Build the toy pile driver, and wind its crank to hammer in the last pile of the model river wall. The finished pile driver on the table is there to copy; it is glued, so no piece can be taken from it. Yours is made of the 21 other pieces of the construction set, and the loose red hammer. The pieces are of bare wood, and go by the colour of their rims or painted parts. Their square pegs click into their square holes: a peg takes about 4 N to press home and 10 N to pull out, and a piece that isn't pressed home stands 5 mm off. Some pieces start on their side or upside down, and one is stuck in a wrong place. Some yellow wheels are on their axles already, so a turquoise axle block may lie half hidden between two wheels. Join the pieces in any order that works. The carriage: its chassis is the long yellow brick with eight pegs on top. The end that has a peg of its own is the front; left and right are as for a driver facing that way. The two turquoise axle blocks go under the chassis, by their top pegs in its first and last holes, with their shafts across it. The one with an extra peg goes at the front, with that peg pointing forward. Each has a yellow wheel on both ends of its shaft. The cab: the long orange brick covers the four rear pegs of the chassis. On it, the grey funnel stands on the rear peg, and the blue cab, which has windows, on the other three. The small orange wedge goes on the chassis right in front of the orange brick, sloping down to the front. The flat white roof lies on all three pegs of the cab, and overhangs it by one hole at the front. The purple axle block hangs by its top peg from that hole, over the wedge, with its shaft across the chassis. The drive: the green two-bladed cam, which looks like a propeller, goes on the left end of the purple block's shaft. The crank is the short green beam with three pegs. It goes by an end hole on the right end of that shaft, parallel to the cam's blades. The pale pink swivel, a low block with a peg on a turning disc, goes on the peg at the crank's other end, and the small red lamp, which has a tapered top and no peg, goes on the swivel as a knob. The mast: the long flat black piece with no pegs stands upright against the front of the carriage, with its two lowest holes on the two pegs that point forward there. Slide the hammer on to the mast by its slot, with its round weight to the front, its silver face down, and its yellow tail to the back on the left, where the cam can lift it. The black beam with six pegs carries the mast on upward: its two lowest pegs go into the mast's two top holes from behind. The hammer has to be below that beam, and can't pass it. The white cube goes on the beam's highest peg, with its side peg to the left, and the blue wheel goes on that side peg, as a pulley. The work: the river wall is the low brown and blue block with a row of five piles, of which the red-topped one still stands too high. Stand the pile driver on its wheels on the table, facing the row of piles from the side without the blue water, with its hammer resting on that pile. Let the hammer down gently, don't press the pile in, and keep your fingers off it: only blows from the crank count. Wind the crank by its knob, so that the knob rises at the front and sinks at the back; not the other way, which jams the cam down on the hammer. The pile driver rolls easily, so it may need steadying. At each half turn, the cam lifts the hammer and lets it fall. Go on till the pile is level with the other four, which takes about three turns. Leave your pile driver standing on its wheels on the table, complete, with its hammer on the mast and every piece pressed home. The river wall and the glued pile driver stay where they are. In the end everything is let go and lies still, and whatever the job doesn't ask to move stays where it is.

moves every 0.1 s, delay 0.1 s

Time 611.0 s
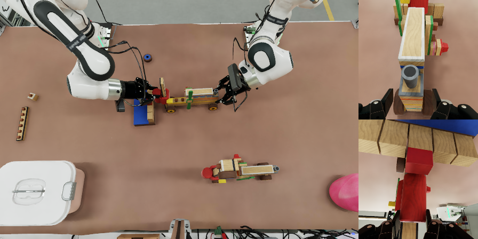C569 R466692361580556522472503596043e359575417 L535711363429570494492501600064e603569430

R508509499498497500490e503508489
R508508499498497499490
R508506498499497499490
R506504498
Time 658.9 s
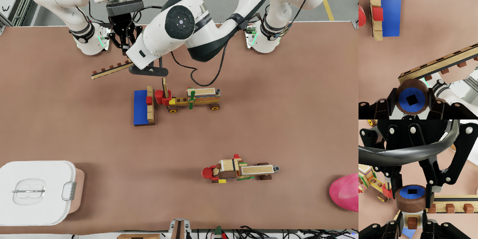C569 R445649379516578440420474446032e379592523 L449645375450577539414454480052e580586419

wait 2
R501497499 L499504503500501499490
R502495499 L497508506
R504493498498500499490 L496511509501502498490
R505490498 L495514512501502498490
R507487497 L494516514501502498490
R508484496497500498490 L492518516502503498490
R508484495497500498490 L493517515502503498490
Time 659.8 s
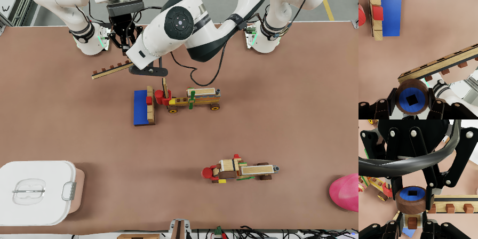C569 R445650379515579440420474445032e379592523 L448647376450577540414454480052e580586419

R508483494497500498490 L494515513502503498490
R506485494497500498490 L496511510501502498490
R505487494497500498490 L497507507
R504489495497500498490 L498505505
R503490495497501498490 L499503503500501499490
R502492495 L499501501
R501493496498501499490 L500498499
R500495496 L501496497
R500496496 L502496496
R500496497 L501496497
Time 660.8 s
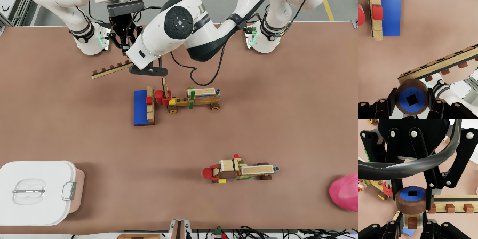C569 R445650379515579440420474445032e379592523 L448646376450577539414454480052e580586419

R501496497 L501498498
R501496498 L501498499
R501496498
R501496498
R501497498
R501498498
